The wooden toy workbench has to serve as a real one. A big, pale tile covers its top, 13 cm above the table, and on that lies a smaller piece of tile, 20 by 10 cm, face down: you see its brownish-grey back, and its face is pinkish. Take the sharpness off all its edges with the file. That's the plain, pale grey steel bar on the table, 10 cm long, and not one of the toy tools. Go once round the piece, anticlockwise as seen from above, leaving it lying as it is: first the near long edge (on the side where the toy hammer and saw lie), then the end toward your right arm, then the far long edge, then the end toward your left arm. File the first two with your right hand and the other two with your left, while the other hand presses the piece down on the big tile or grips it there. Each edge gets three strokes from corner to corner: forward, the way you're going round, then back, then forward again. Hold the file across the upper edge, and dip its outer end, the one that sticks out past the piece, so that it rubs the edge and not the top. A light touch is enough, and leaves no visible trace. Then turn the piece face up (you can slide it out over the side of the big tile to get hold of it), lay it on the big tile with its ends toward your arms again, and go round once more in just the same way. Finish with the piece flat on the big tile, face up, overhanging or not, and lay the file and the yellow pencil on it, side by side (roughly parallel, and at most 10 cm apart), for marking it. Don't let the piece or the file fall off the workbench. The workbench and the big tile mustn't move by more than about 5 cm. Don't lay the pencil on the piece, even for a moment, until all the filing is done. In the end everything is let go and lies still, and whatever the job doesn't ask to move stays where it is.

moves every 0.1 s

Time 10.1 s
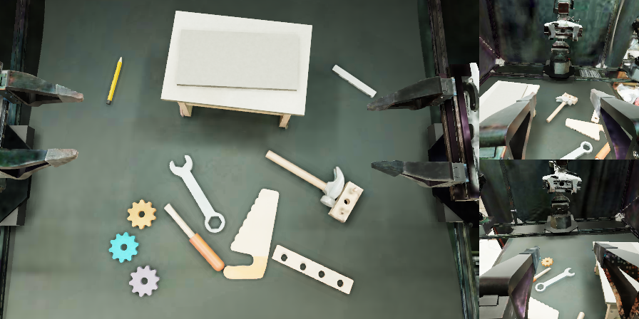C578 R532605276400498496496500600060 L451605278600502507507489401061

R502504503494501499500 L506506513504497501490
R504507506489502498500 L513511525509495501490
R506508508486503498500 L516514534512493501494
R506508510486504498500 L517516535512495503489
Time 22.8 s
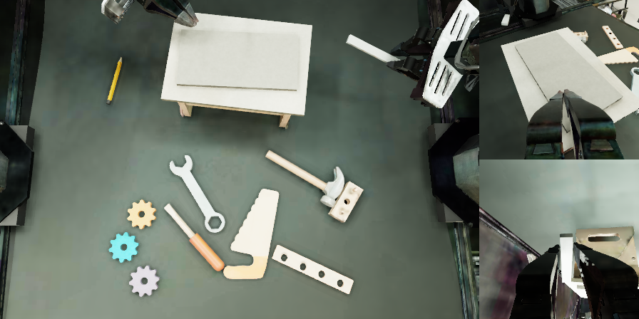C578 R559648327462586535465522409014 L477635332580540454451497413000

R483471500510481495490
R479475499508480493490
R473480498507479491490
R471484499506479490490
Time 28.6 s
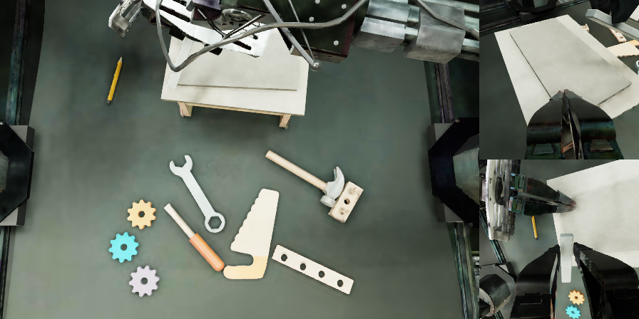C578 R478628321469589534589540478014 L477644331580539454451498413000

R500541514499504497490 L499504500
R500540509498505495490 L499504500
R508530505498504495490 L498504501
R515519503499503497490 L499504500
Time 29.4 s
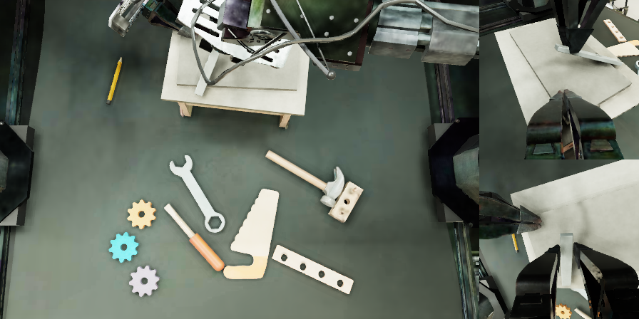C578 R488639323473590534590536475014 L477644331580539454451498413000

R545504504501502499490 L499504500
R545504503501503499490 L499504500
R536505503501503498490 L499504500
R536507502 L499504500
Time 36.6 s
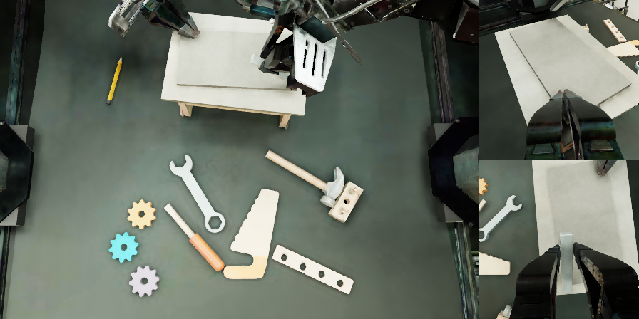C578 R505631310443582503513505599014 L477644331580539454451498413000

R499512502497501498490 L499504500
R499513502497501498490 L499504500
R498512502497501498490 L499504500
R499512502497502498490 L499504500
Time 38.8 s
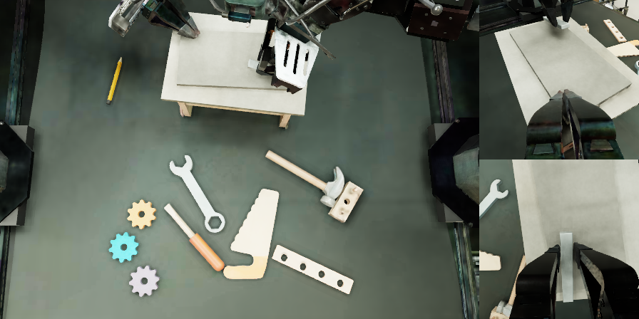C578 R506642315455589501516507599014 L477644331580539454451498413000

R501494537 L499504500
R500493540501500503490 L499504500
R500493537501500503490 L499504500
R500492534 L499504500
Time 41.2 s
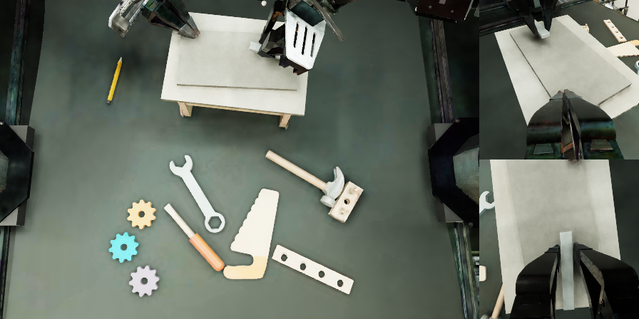C578 R506643323446584503516507599014 L477644331580539454451498413000

R499494531 L499504500
R498493532 L499504500
R498493530501499502490 L499504500
R500493528 L499504500
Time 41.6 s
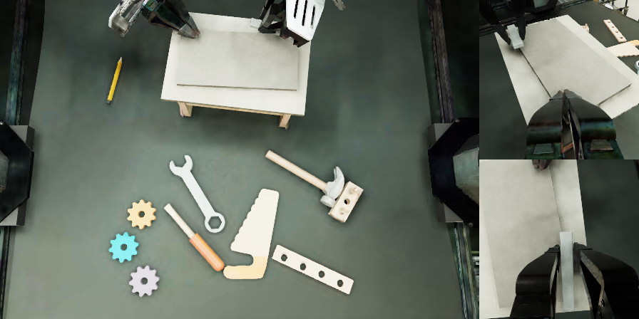C578 R506643333445584503516507598014 L477644331580539454451498413000

R493481509502496499490 L499504500
R487469494502492495490 L499504500
R487472490502492496490 L499504500
R483483483502489494490 L499504500
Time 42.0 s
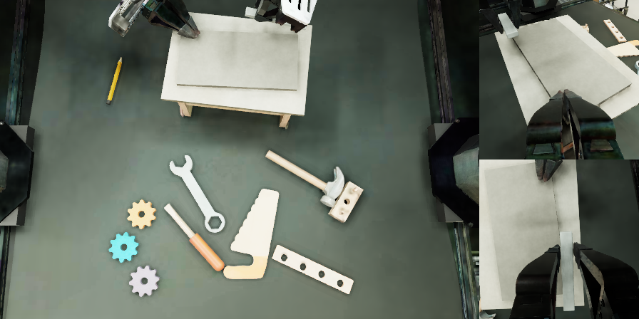C578 R504637333450586500509506599014 L477644331580539454451498413000

R481493479502487491490 L498504501
R477498474503484489490 L499504500
R476500472503483488490 L499504500
R478509475503485490490 L499504500
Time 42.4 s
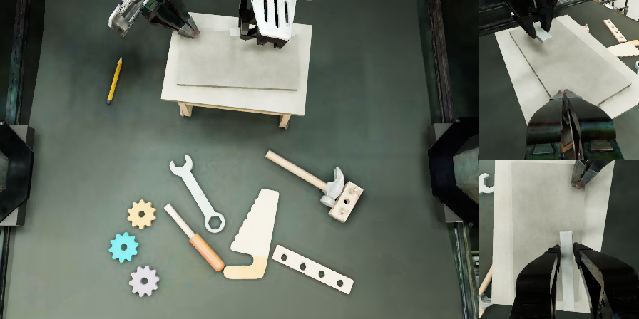C578 R498639325463593494492503600014 L477644331580539454451498413000

R481517479502487491490 L499504500
R488516487502492495490 L499504500
R493509494501496499490 L499504500
R496503499 L499504500
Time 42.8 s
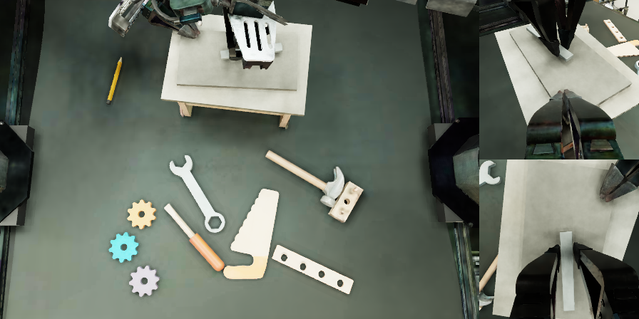C578 R495645321470595493485503599014 L477644331580539454451498413000

R498504499 L499504500
R499502499501498500521 L497493501502494497514
R500500499501498500521 L495483502505488493506
R500483498501498500516 L495477502507483491500
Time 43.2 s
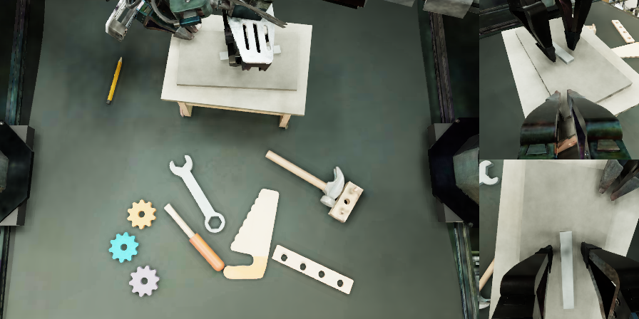C578 R495646321470595493485503599032 L475643331585537463459502409005

R500468498 L498473501508482490500
R499469499 L500479499505488493500
R502475497499503509500 L502484497505488494505
R506478495498507517500 L504486495507485494505
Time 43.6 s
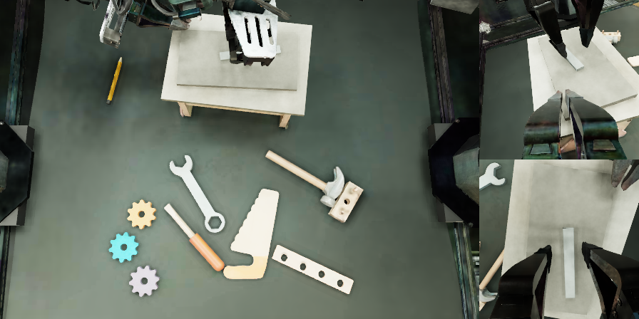C578 R496641319467594491486504599033 L474638332593533483477513403004

R511479495498510521496 L507485493509482494506
R513480497498511521500 L508486492509481495505
R514483496499511520495 L508489492509482498506
R513484494499512520500 L508490492509481500500
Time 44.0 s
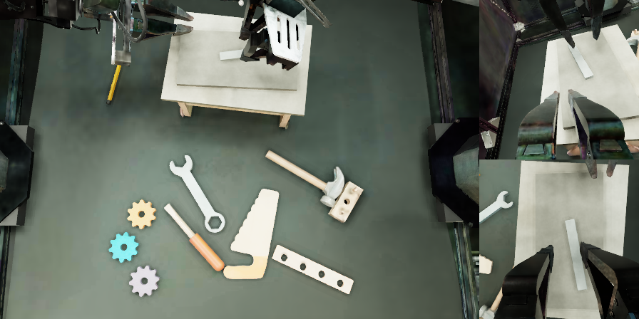C578 R499637318445583494499507600028 L476636330594532509500526403010

R513485494500513520495 L509491490509481503506
R512487495500513519500 L509493489507482505505
R512489494501514518495 L510495488503483509507
R512491494501515518500 L510495488499483511505
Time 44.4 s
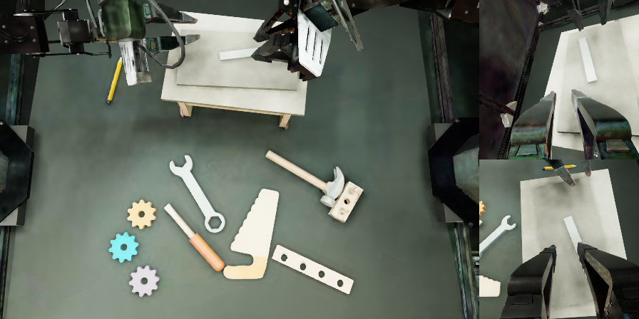C578 R503634317428569505516509598022 L479636326586540532517537409018

R511493493502515518495 L512495487494486513508
R510495490502514517500 L514492487488489513506
R510497489502515515495 L514492488484493511507
R510499489502516514500 L514492489483496510500
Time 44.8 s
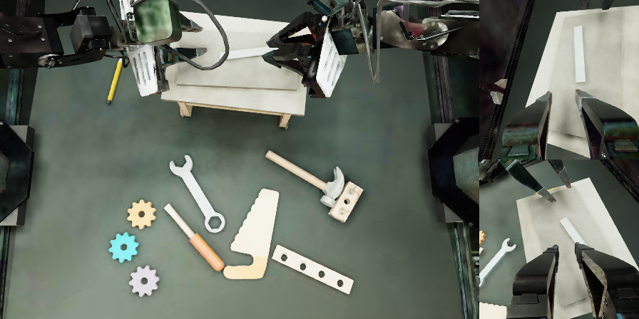C578 R506632315418554522533512594016 L481636322572559535522529407027

R510500489504517513494 L515495489481499508505
R511501488505518512495 L516498489479500507500
R512503488506519509494 L517506493478501506505
R513505487506519506500 L519511497479502505500
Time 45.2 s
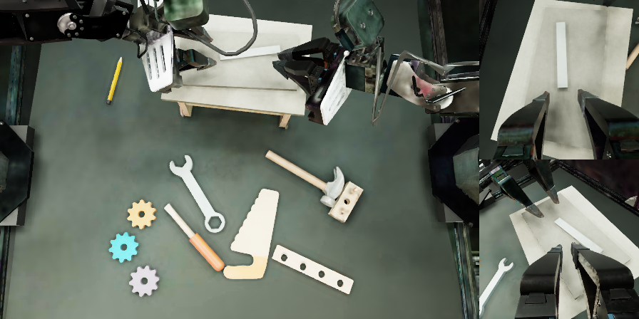C578 R509632313419540543552514584007 L485638319565574517519507402032

R512508489507520502500 L515506500487501502500
R512512491508520499500 L510498500494500500500
R507519494508516494494 L508492500
R503522498507512492494 L507491501
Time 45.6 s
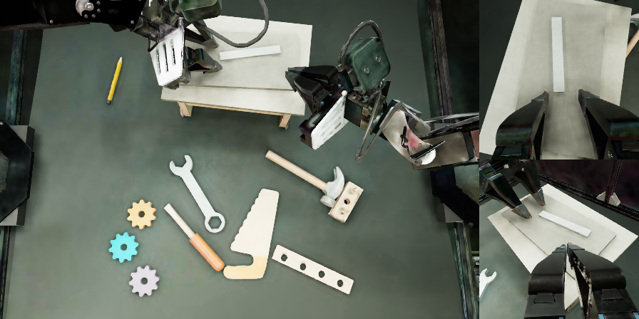C578 R514637311432537564570506571000 L487641318563577510518498402033

R499520501506509492500 L506491501
R496512500504506495500 L506491501
R494508498503502498500 L504494501
R494508497 L504495501
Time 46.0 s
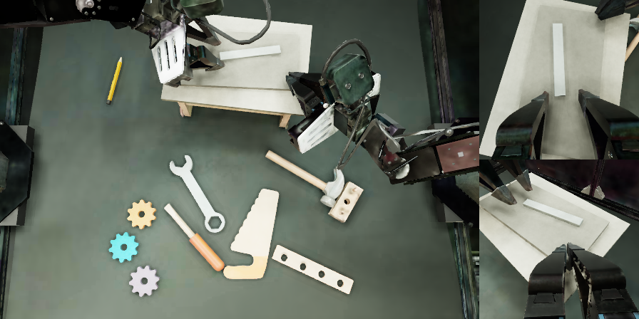C578 R515643313440538571576498565000 L488639319564576510518498402033

R494507497 L502497500
R495505497
R496505497
R497507496
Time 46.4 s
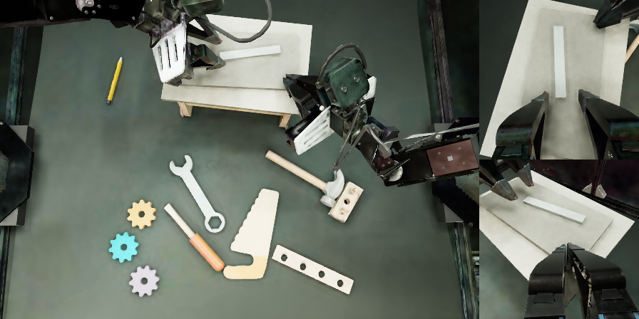C578 R514645313440537571576499565000 L488639319565576511518498402033

R498508497
R498508497
R498506496501498498500
R499506496500498498500
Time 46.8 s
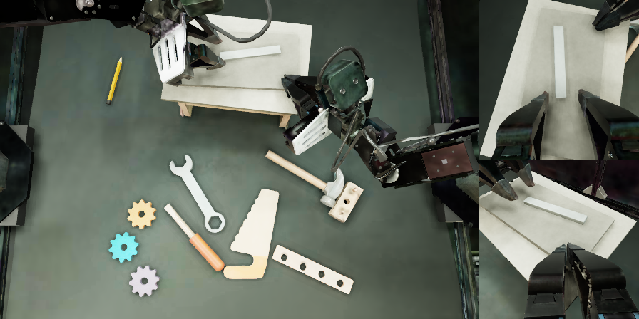C578 R513645313440535572576499565000 L488639319565576511518498402033

R500506496500498498500
R499505496500498498500
R499505496500498498500
R499505496500498498500
R500506496500498498500
R500506496500498498500
R499505496
R500506496
R499505496
R499505496 L502502501
R499505496 L503505501
R499505496 L504507502
R499505496 L504507502
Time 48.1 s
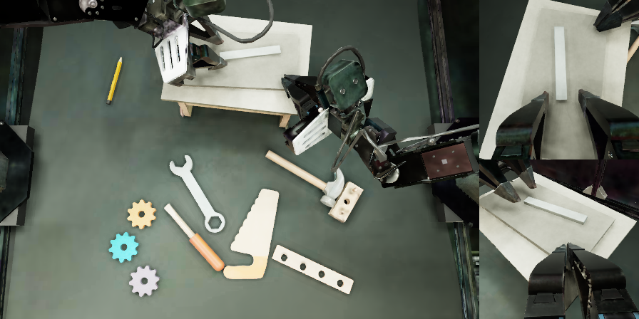C578 R513645313440535572576499565000 L489640319565575511518498402033

R499505496 L503507501
R499505496 L501508502
R499505496 L501510500
R499505496 L499512501
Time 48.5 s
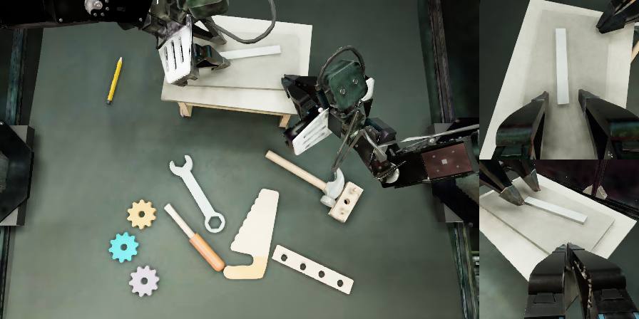C578 R513645313440535571576499565000 L490641320566575511518499402033

R499505497 L498514500
R499505496 L497516499
R500505496 L496517499
R500505496 L496517499
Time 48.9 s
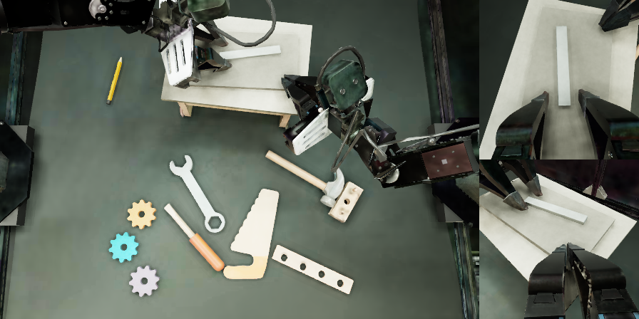C578 R513645313440535571576499565000 L491643320566574512518499402033

R500505496 L500500500500500500500
R499505496 L500500500
R499504496
R500504497
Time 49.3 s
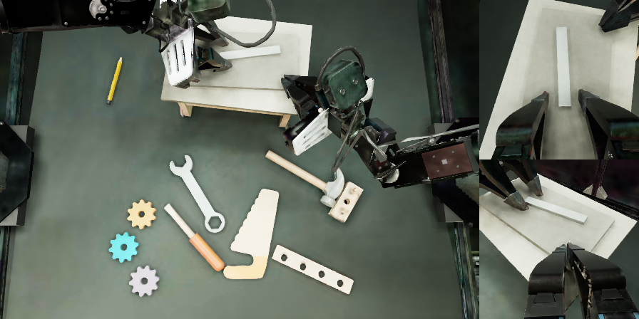C578 R513645313440535571576499565000 L491643320566574512518499402033

R499504496 L499503501
R500505497 L499506501
R500504497 L500506500500500500467
R499504497 L499507500500500500467
R500505497 L498506499500500501480
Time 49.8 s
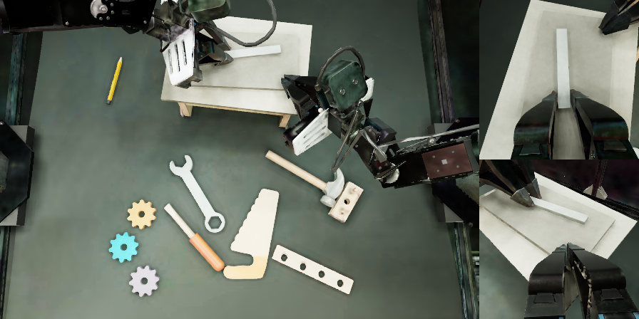C578 R513645313440535571576499565000 L492643321567573512518500402014

R499504497 L497506500500500501486
R499504497 L497506500499500501487
R500504497 L497506499499500501487
R500505497 L497491499
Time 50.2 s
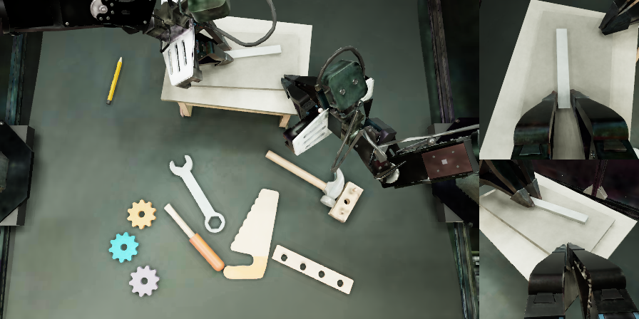C578 R513645313440535571576499565000 L491643320567573512518499402014

R499504497 L497476500
R500504497 L498478500
R500505497 L502481502
R500505497 L503486503
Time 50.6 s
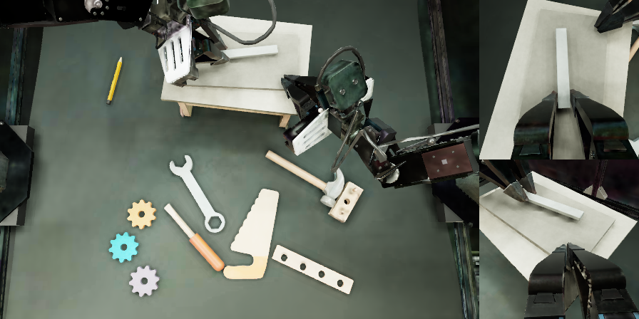C578 R513645313440535571576499565000 L490640320565575510517499401014

R500505497 L503488503
R500505497 L503488503
R500505497 L503487502
R500505497 L502490502
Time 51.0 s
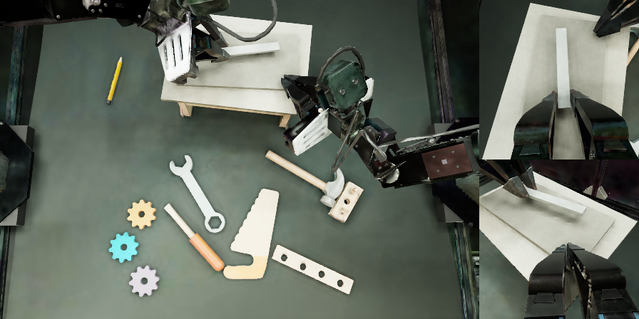C578 R513645313440535571576499565000 L491638320566574511517499401014

R500504497 L501495501
R500505497 L501498502
R500504497 L500498502
R500505497
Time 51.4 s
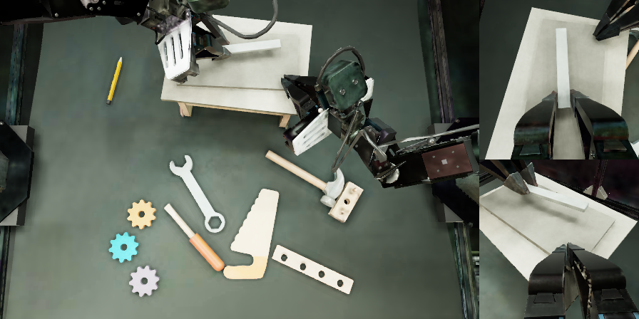C578 R513645313440535571576499565000 L491637320566574511517499402014

R500504497
R500504497
R500505497
R500504497 L505496499496493501490
R500505497 L509491498492486502490
R500505497 L513490496491484503490
R500504497 L515493493491485504490
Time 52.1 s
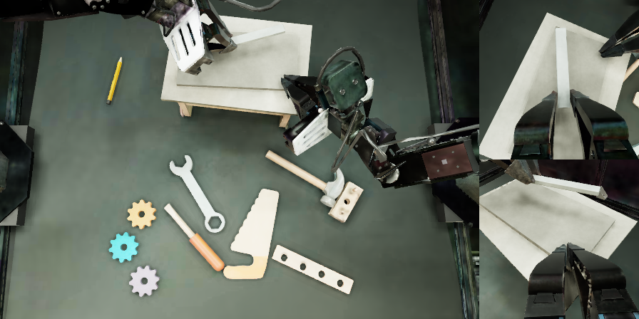C578 R513645313440535571576499565000 L494633321563576515537488408014

R500505497 L515497493491485505490
R500504497 L514498494491485505490
R500504497 L514499495491484505490
R500504497 L515499495491484504490
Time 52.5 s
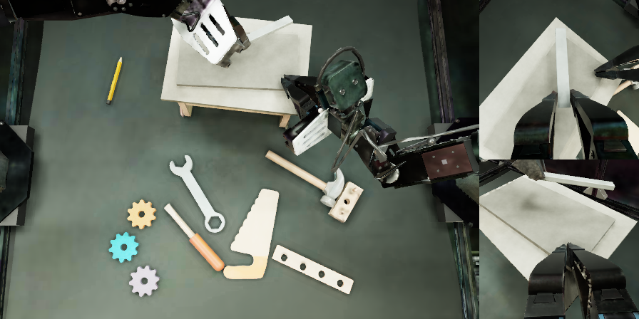C578 R513645313440535571576499565000 L499629320556581518557478421014

R500504497 L515500495491484505490
R500504497 L515500494490485505490
R500504497 L514500494490484505490
R500504497 L514499495490484504490
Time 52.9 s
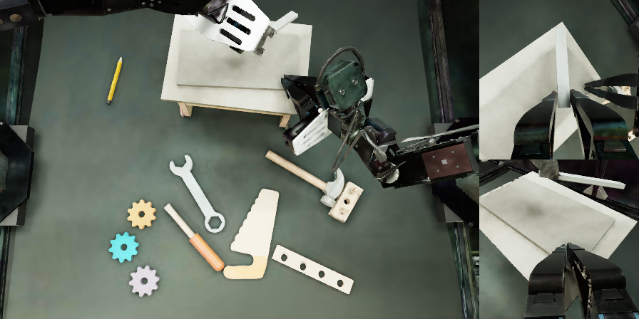C578 R513645313439535571576499565000 L505627319549585519575470440014

R500504497 L514500494490484504490
R500504497 L514499494490484504490
R499504497 L514500493490484505490
R499504497 L514501494490483505490
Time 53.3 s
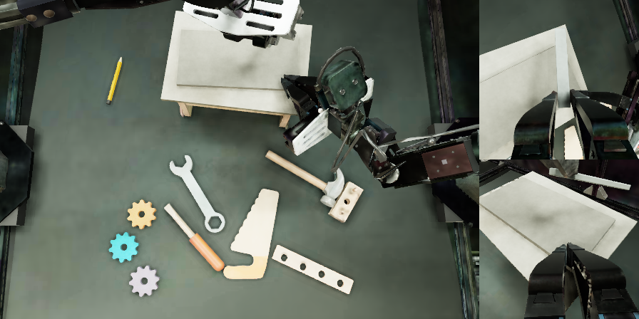C578 R513645313439535571576499565000 L510625319542589517587466464014

R500504497 L512512494492485504490
R500504497 L511522495493488504490
R500504497 L507531494497496504490
R500504497 L503537493500502505490
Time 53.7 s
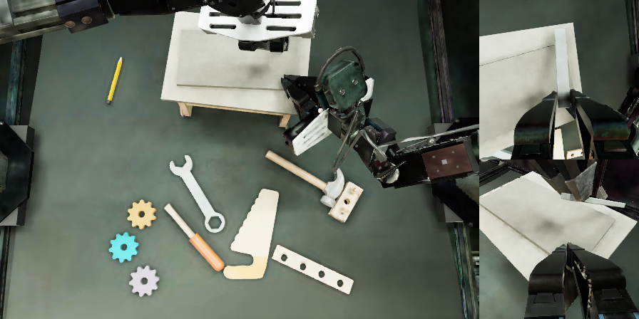C578 R513645313439535571576499565000 L514631318537592515592467478014

R500504497 L493527493501504504490
R500504497 L483518494501503504490
R500504497 L471510497500502503490
R500504497 L463508497500502503490
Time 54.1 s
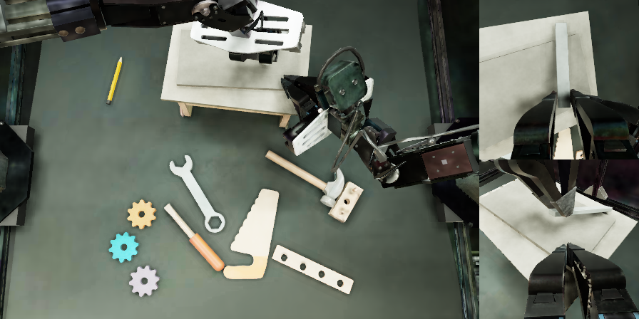C578 R513645313439535571576499565000 L509635317536592514592468476014

R500504497 L458505499
R500505497 L455506500
R500505497 L461504500
R500504497 L462505501500501502490
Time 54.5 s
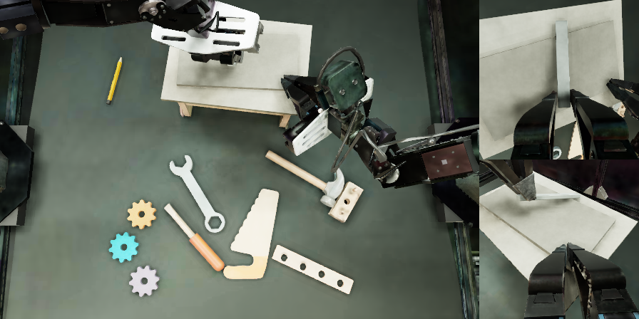C578 R513645313439535571576499565000 L495636317535593514592469477014

R500504497 L459505501
R500504497 L458506501499502502490
R500504497 L456507502
R500504497 L455509502
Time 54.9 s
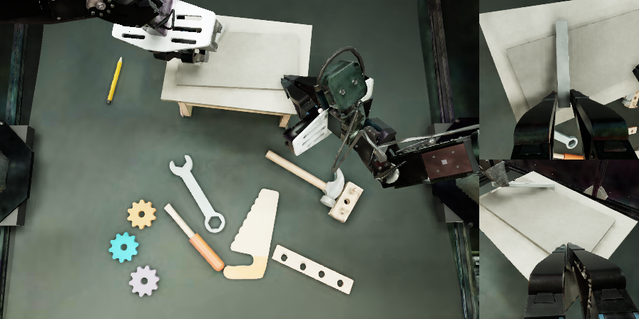C578 R513645313439535571576499565000 L482636317535593512592469476014

R500504497 L462508501
R500504497 L464508500
R500504497 L464510500
R500504497 L466509501499501502490
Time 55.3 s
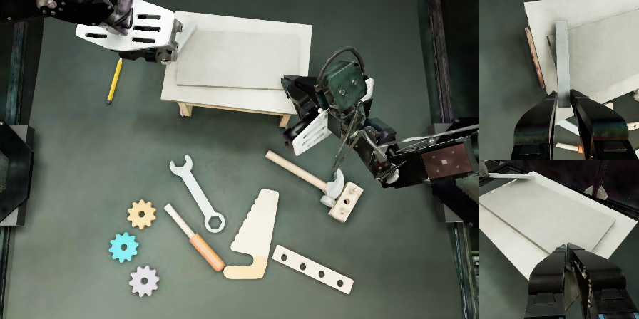C578 R513645313439535571576499565000 L470636317536593512592468476014

R500504497 L470510500
R500504497 L489509499
R500504497 L506509497499501503490
R500504497 L521509495499502503490
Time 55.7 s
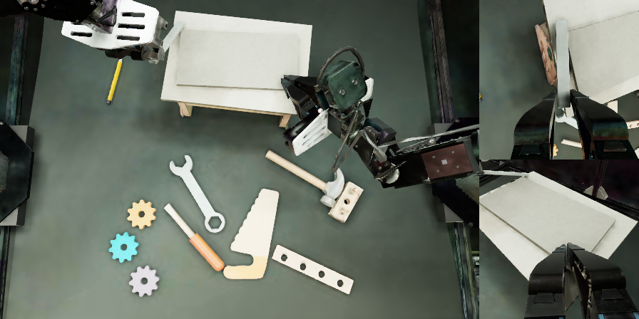C578 R513645313439535571576499565000 L467636318535593512592468477014

R500505497 L532507495499502503490
R500504497 L538506493499503503490
R500504497 L541505493499503503490
R500504497 L535506494499502502490
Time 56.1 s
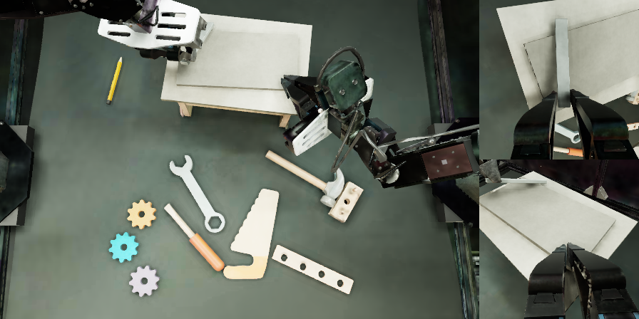C578 R513645313439535571576499565000 L480636317535593510592468477014

R500504497 L535506495499502502490
R500504497 L538505495500502502490
R500504497 L540505494500502503490
R500504497 L541504493499502503490
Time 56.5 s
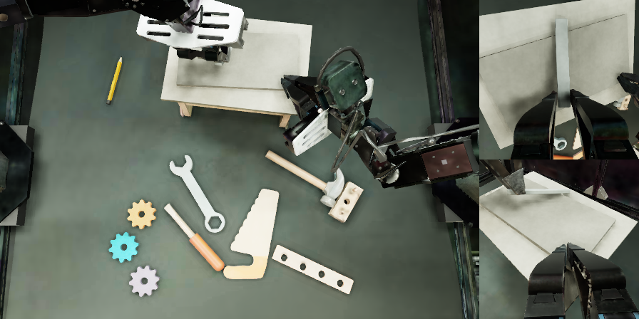C578 R513645313439535571576499565000 L493636317534594508592469477014

R500504497 L541504494499502502490
R500504497 L536504495
R500504497 L534505495
R500504497 L535504495500502502490
